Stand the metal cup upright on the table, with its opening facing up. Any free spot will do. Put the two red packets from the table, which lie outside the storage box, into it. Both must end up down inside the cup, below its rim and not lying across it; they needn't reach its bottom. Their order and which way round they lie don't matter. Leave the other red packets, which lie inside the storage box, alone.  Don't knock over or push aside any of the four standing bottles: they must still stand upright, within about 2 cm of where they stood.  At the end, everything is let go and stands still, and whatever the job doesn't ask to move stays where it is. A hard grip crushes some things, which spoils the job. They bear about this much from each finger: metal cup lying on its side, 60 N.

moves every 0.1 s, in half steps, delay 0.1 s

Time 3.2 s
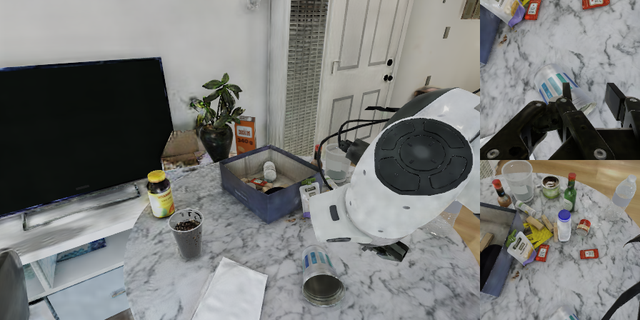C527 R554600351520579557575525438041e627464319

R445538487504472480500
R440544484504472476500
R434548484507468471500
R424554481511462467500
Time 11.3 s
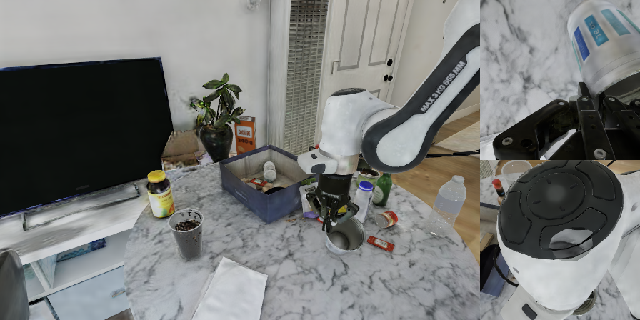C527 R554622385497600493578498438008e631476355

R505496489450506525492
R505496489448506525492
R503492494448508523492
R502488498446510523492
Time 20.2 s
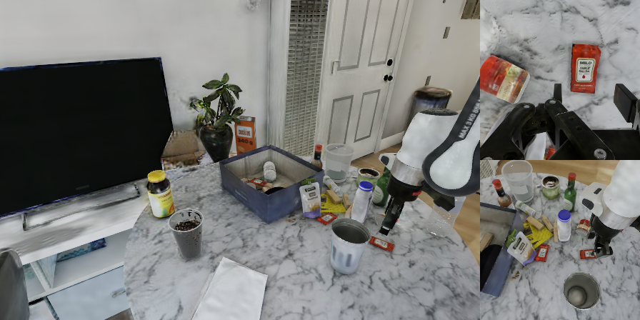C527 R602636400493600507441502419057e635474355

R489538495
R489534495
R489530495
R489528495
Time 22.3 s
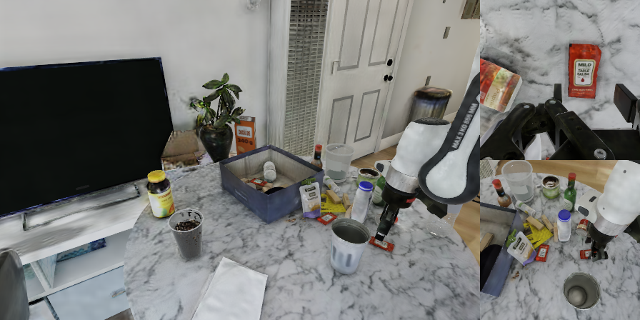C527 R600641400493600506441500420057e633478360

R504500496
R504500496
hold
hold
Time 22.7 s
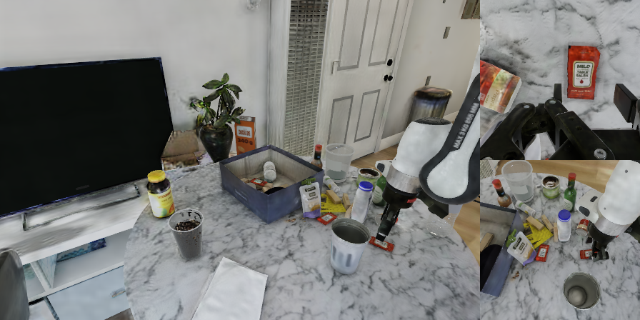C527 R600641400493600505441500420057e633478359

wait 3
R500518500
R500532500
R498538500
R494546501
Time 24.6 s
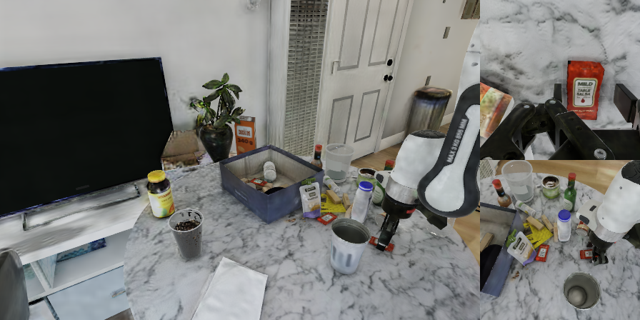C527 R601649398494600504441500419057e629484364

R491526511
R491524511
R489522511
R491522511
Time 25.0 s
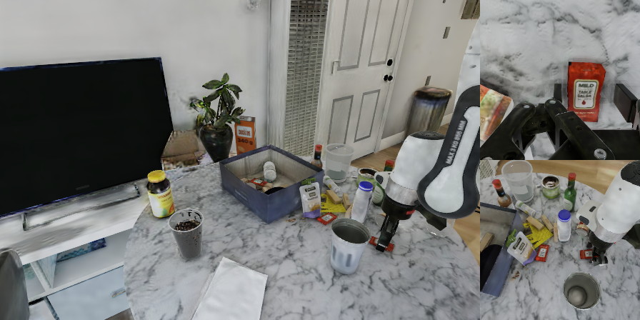C527 R601650398494600504441500419057e628484365

R491520509
R494516505
R496510502
R498510502
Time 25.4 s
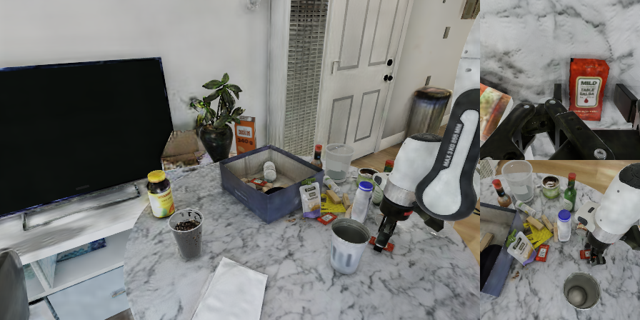C527 R600651399493600505441500419057e627486366

R498510502
R500508500500502500493
R500506498500502500493
R502504496498502500489
R500500500500500500500
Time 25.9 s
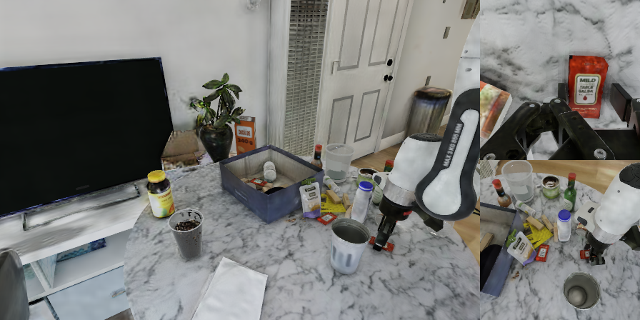C527 R600650400493600506441500419050e627486366

R500500500500500500504
R502502500500500500505
hold
hold
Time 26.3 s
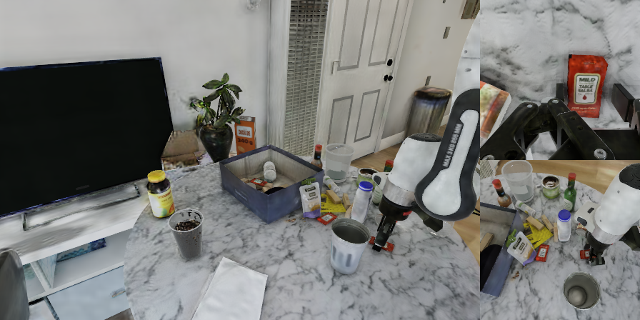C527 R599651400493600506441500419052e627486366

hold
R504500500
R508504497498502498495
R512506495498502498495
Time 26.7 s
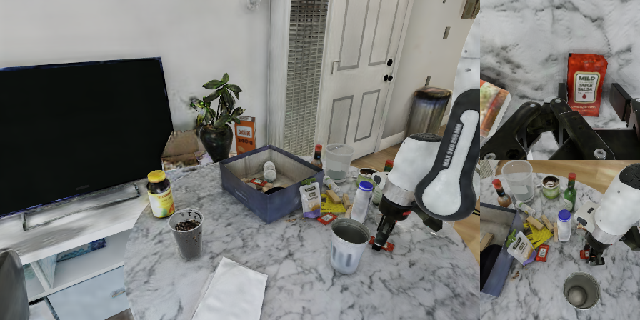C527 R599650400492600506441500419049e627486365

R512506495498502498488
R512502495498502498492
R514498495498502498460e508494497
R515494490496502498462
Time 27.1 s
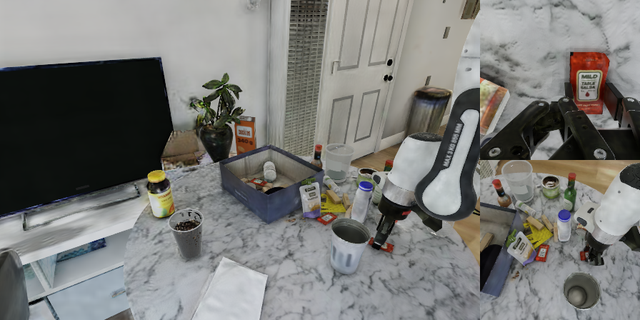C527 R599650400492599506441501419037e627485365

R515494490496502498464
R515494490496500498466
R515494490498500496467
R515494490498500496467
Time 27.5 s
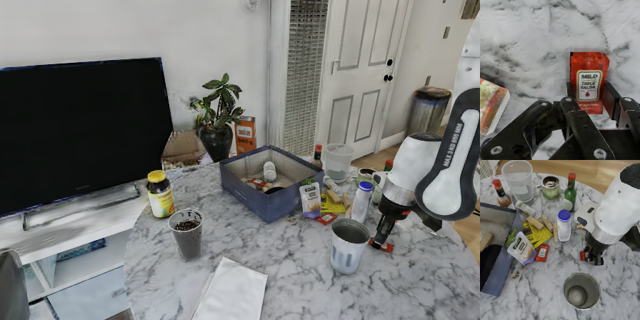C527 R599650400492599506440500420033e627485365

R515494490
R515494490
R515494490
R515494490
R515470490
R515446490
R515420490
R515398489
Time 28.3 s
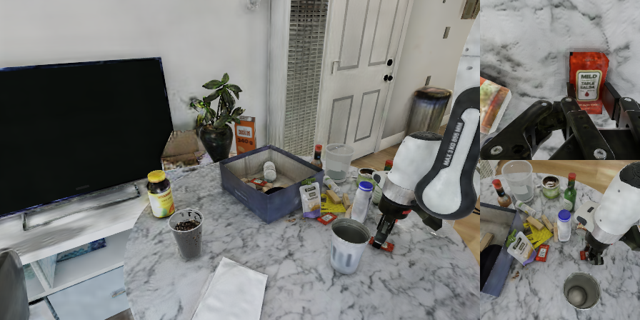C527 R599649400493600506440501420033e628484364

R505374485498498498490
R496360480498494498490
R475350470497486494490
R460344464499478492490
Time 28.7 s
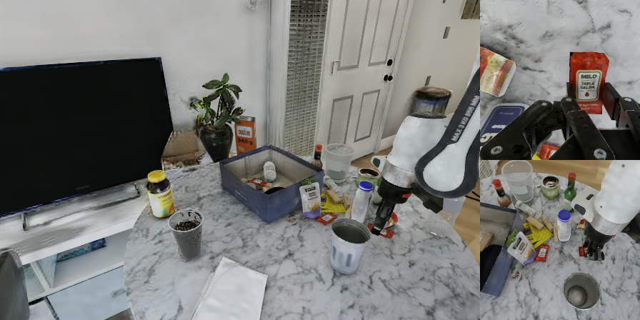C527 R595635400491600505440499420033e635475355

R458360438501462490490
R462378417501450490490
R471406410501448488490
R478428414503448488490
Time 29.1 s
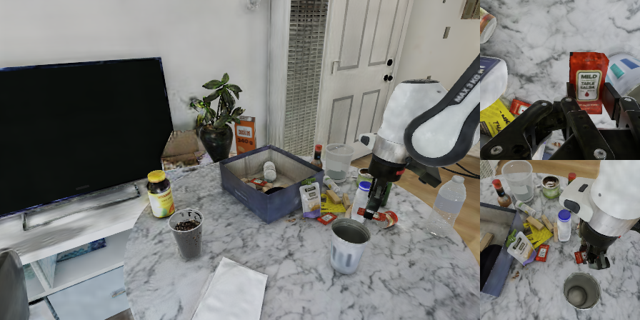C527 R583617393492600503454499411033e639465339

R485446431503456490490
R475460448501462490490
R468470463499468490490
R463476473497472490490
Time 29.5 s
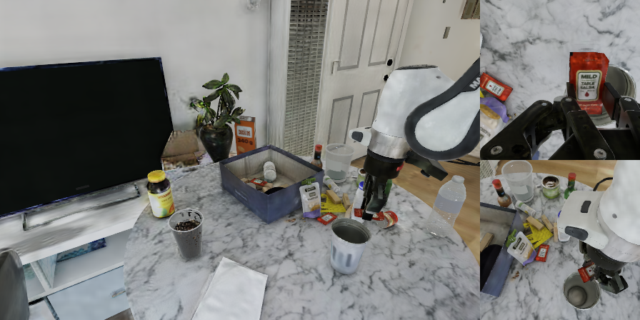C527 R575610384494600502472501404033e638462328

R464480483497476490490
R469484489497480492490
R477500492497484492490
R485510493497488492490
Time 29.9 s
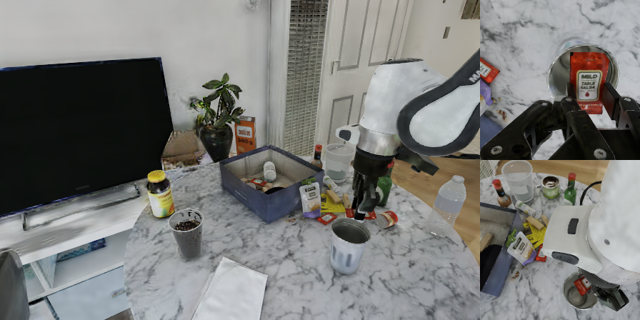C527 R568607381496600502482501402033e637462327

R491518495497492494490
R495518494497494494490
R496516496497494494490
R494514499500494496490
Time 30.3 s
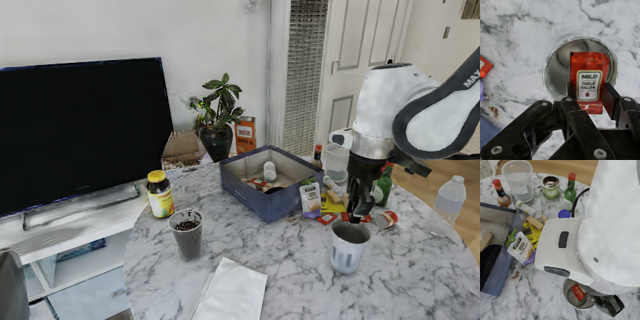C527 R566610380498600500486500401033e636464331

R494514499500496496490
R496508498
hold
hold
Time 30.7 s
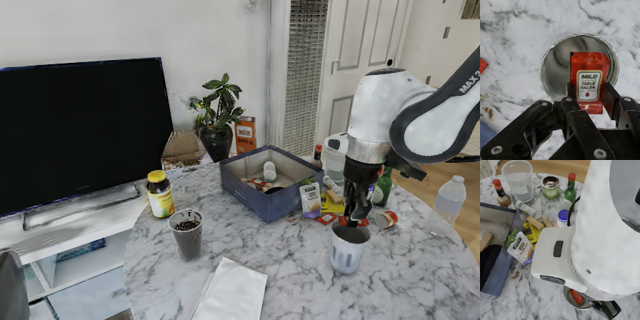C527 R565612380499600499488499401033e635465335

R504498504
R506496503
R506496501
R506496501
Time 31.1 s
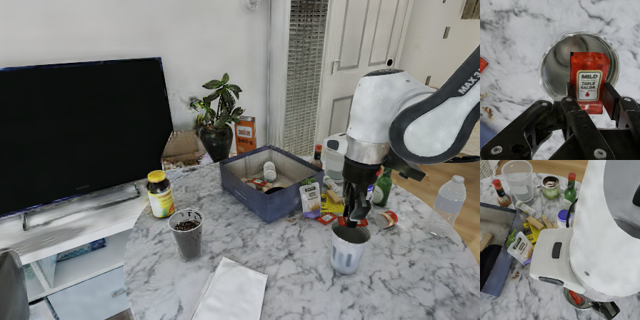C527 R565612380499600500488499401033e635465335

R504496502
R504496502
R504496500
R504496500
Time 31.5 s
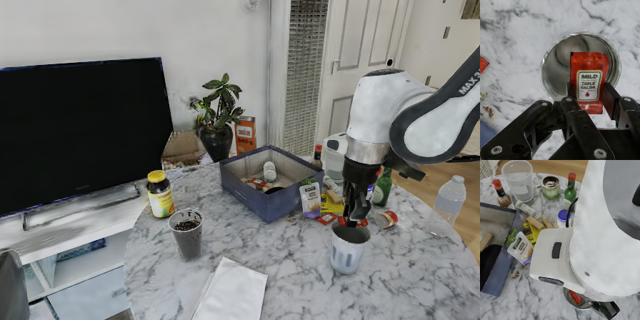C527 R565612380499600500488500401033e635465335

R504496500
R504496500
R504496500
R502498500
hold
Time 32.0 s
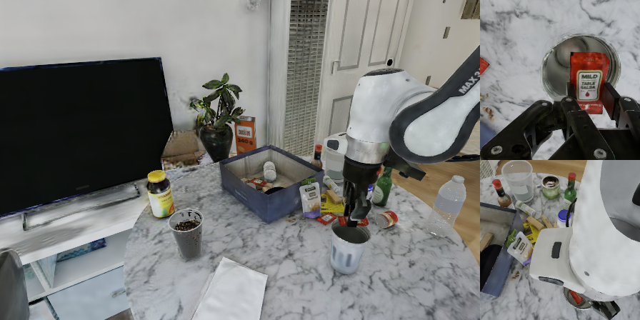C527 R565612380499600500488500401033e635465335

hold
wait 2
R502516500
R504532502
R504548502
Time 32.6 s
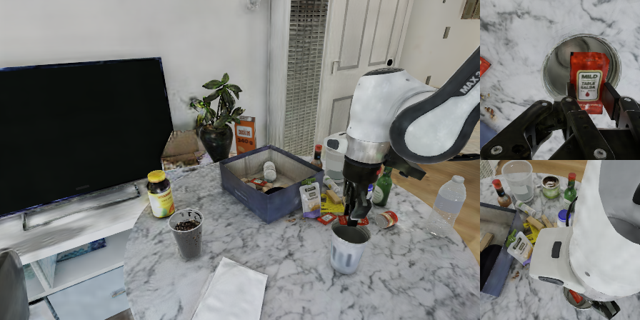C527 R565612381500600501488501401033e635465335

R500562498
R492566497
R489564495497500506490
R485556495497500506490
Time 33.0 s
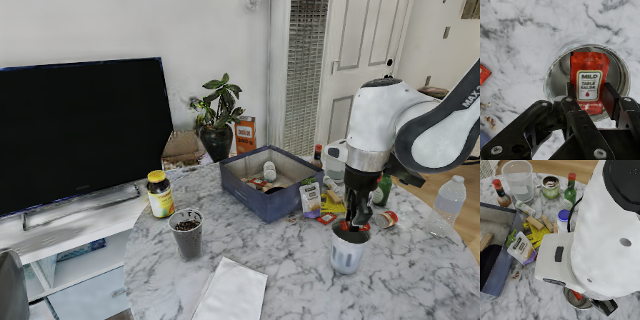C527 R567618381502600502489502401033e633467339

R484548498497500506490
R480540498496500504490
R478534500496500504490
R478532500497500506490
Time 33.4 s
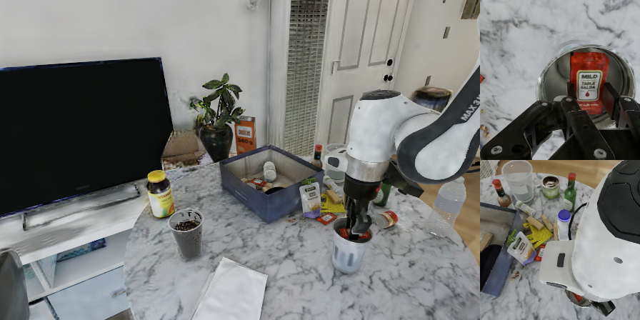C527 R568623381502600501489501401033e632469344

R482534502497500506490
R484536502499500506490
R486530501
R486526499
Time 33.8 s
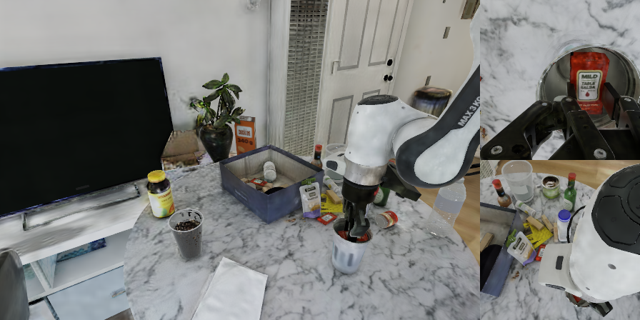C527 R567625381502600501489502401033e630470346

R484520498496500504490
R486520497496500504490
R486520497496500504490
R486520497496500504490
R487520495496500504490
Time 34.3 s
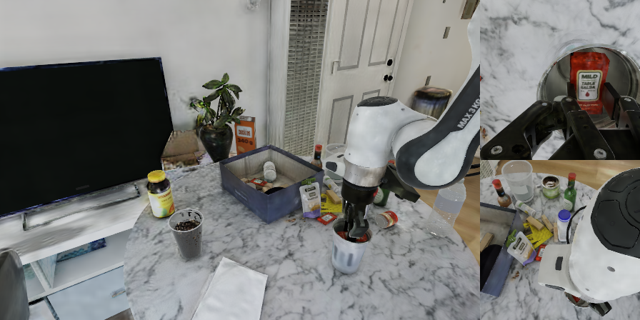C527 R567626381501600502489502401033e630471347

R489518495
R491518495
R493516493
R493516493
R493506493
R493498493
R493498493
R493498493
R495498494496500502514
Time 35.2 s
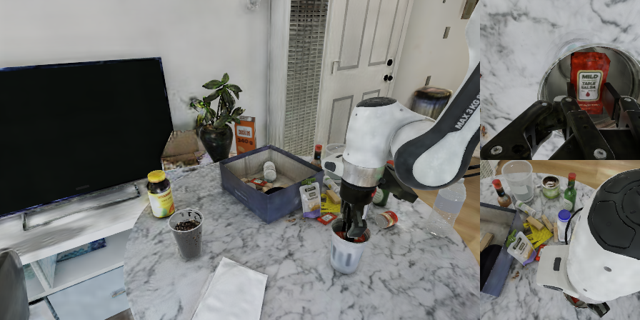C527 R566626381501600502489502401033e630471347

R497498494496502502511
R498498496496500502511
R502500498498498500506
hold
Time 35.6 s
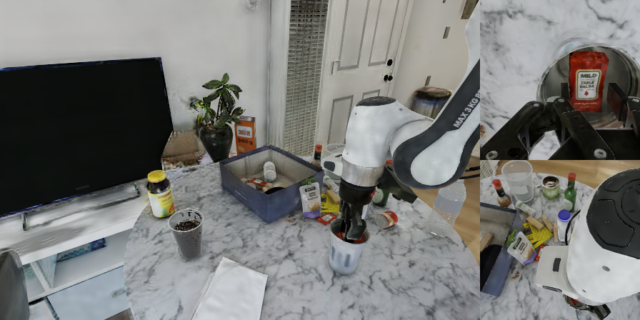C527 R565626381500600500488500401044e630471347

R504500502
hold
hold
hold
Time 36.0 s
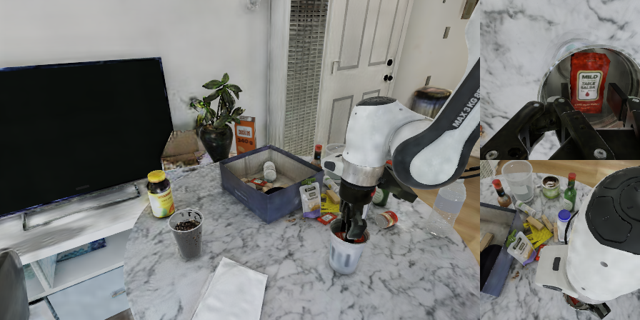C527 R565626381500600500489500401044e630471347

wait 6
R502470500
R500442500
R505418528502506500540
R512404557506510499540
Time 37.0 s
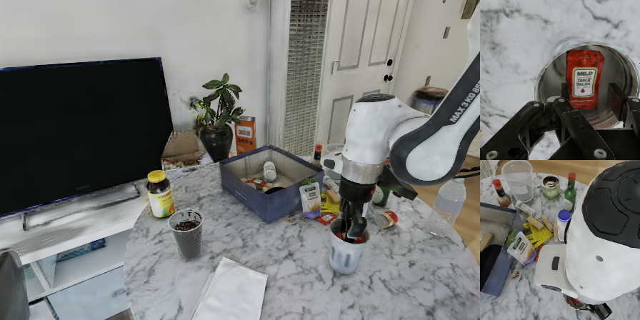C527 R564623380499600498488498401045e631470346

R516434581506516499540
R517472593506518501530
R515508593504522502521
R511522573502518500511
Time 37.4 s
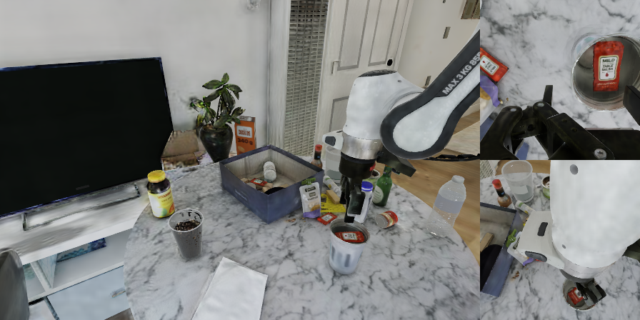C527 R566614391499600501481500402078e635467341

R504532578502526502500
R496536585502534502500
R492532583504534502500
R491534589504542504500
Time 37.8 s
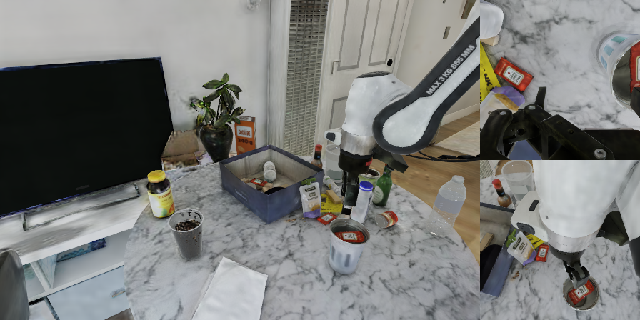C527 R569616401498600501469500405085e635470347

R489534592504548504500
R489534593507554505500
R489536593507556505500
R491536589506556503500
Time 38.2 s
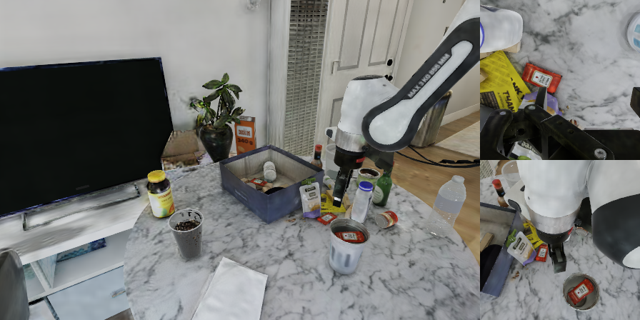C527 R570620413497600502448500415085e633474354

R492534583506556503500
R493548573504554504500
R494562563505550506500
R492554545504536504500
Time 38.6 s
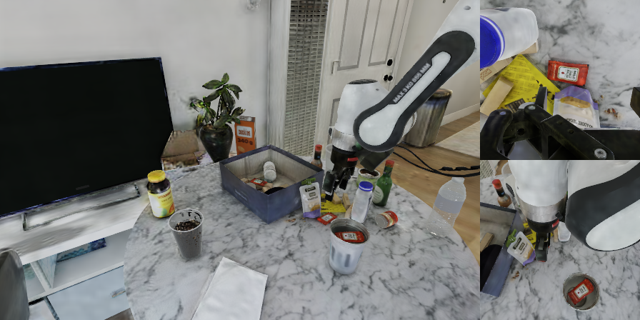C527 R571624424497600504427500431085e631479360

R489560531504524504500
R486560521504514502500
R488558517504510502500
R489546515504508500500
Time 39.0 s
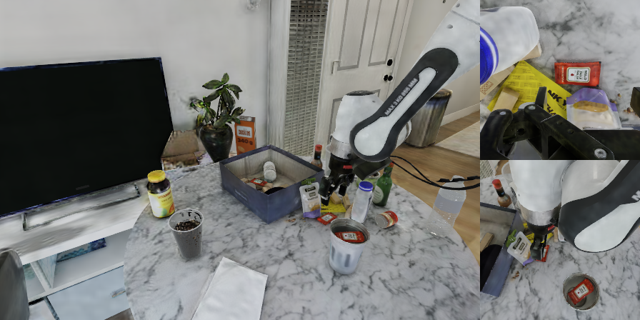C527 R571632427496600504420499439085e629484365

R492540517506506499500
R492534517506506499500
R492532517506504499500
R493530515506504499500
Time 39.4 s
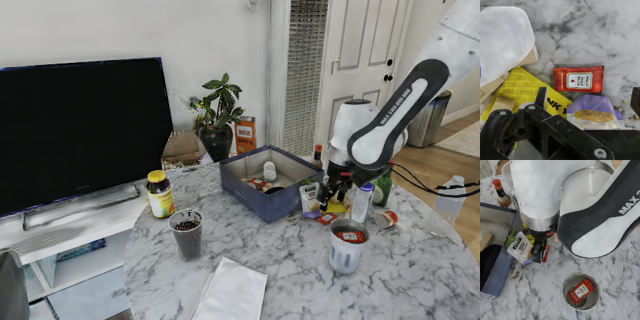C527 R571637427496600503420498440085e626487367

R494530517506504499500
R496528517506504499500
R496528517506504499500
R495522515506504499500
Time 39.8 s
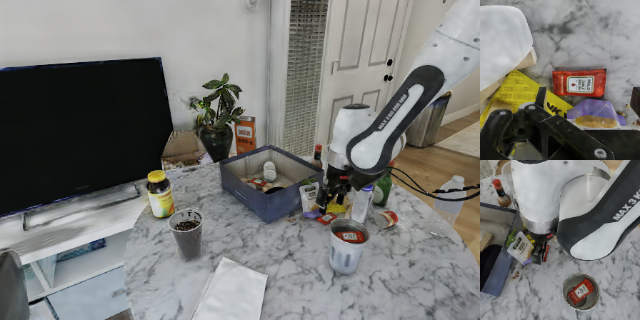C527 R570640427496600503420498441085e625490368

R495518515506504499500
R493512515506504499500
R495510515506504499500
R495508515506502499500
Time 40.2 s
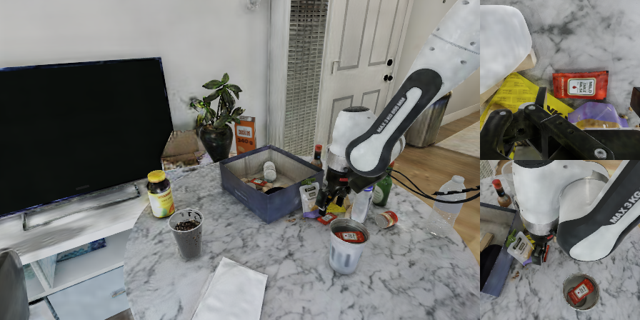C527 R570642427495600503419498441085e625491369

R495508513506502499500
R495508511506502499500
R497506506
R498504504
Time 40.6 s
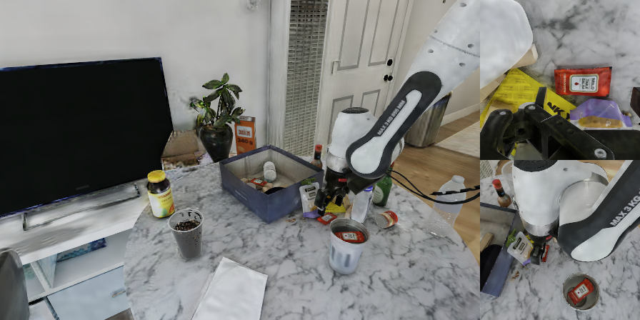C527 R570643428496600505419500441085e624491369

hold
hold
hold
hold
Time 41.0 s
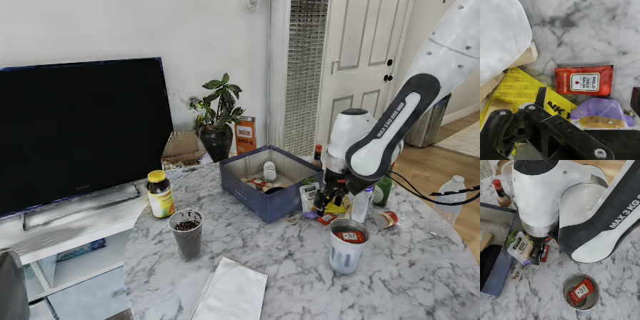C527 R570643429496600506419500442085e624492370

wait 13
R502516498
R502530498
R504536498
R502542500
R500542502
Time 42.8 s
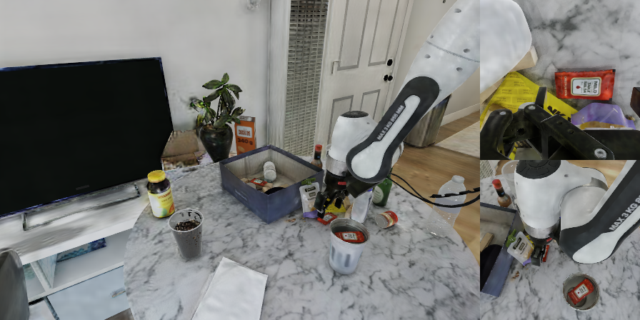C527 R570646428496600506419500441085e623493370

R496538504
R495534507
R493526509
R493522509
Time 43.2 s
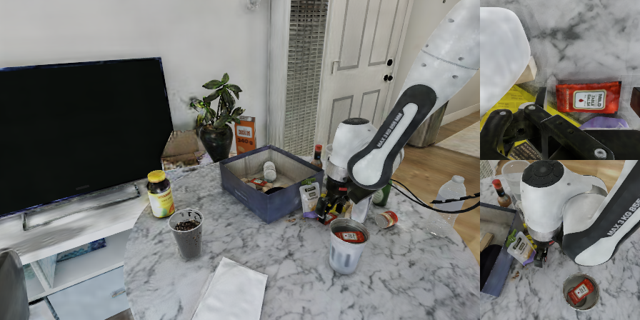C527 R571650427495600505419499441085e622496372

R493520509
R493518509
R493518509
R493516509
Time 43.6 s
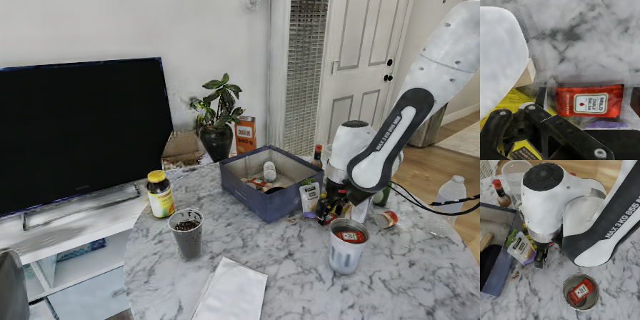C527 R571652427495600505419499441085e622497373

R493516509
R493516509
R495516509
R495514509
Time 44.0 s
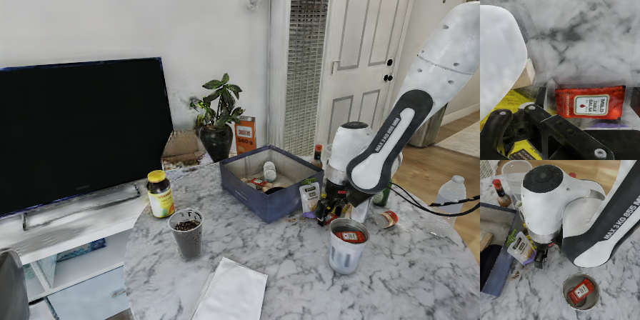C527 R571653427495600505419499441085e621498373

R495514509
R495514509
R495514509
R495512507
R495512507
R495512507
R494512505
R496512504
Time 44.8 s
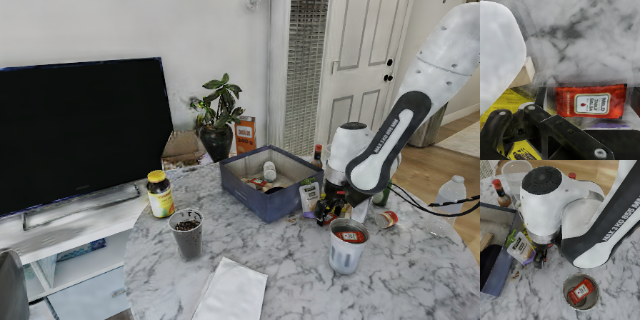C527 R570653428496600506419500442086e621498373

R498512502
R498512500
R498512500
R500508498
R504504496
R504504496498500500492
R504502496498500500492
R501502494498500500490
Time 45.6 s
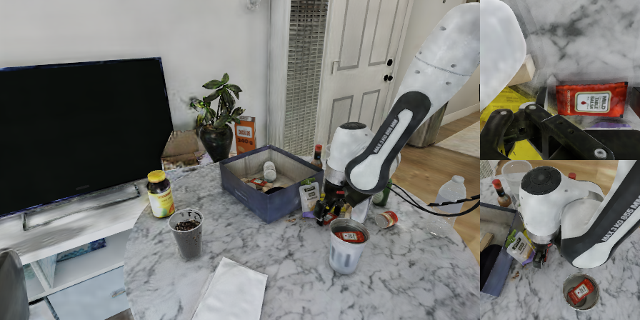C527 R570652429496600507419501442081e620499373

R501506488
R501504488498500500493
R501504486
R501504486498500500492
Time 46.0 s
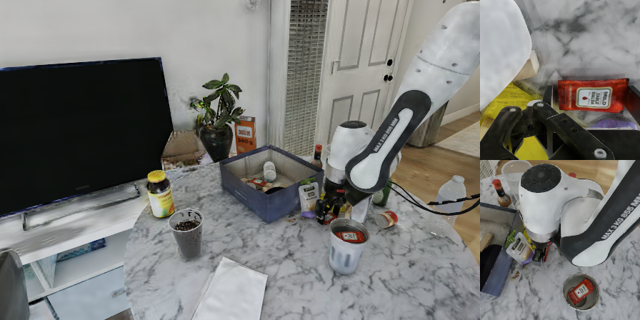C527 R571652430496600507419501442072e621498373

R500500482
R500500480496500500460
R502502480496500500460
R502502480496500500460
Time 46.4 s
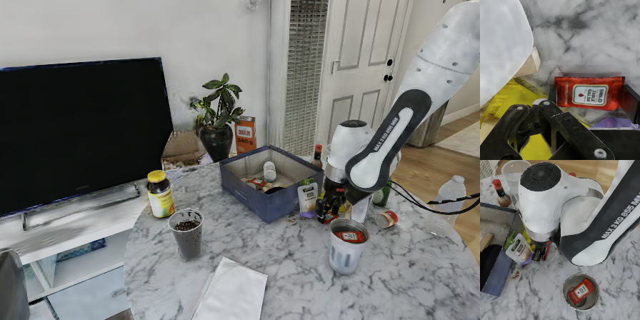C527 R570651430496600508419501442065e621498372

R502502478496500500460
R502502478
R502502478
R502502478
R502502478
R502502478
R502502478
R498482478
R496460480
R494430476
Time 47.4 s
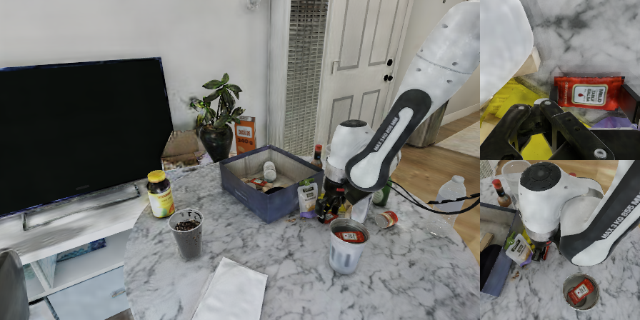C527 R570651430496600508419501442064e621497372

R497402474
R506376461494504499490
R517362446494510497490
R526358411494520497490
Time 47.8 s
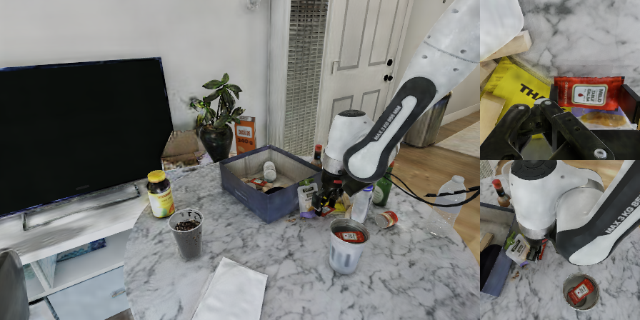C527 R567642430494599508419500442064e623492368

R533362382494528497490
R534398394494522497490
R538418392496526496490
R538432394496530496490
